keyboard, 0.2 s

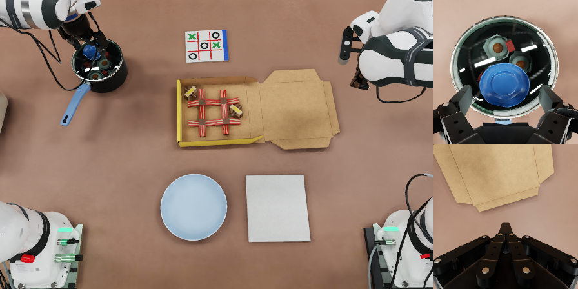R 391 855 521, 1 100 2, 24 -2 97, 0. L -413 892 669, 0 100 -2, 96 -1 -29, 84. Camera 1032, -1 93 36, 100 1 0

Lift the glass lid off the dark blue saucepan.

L> f1 x1
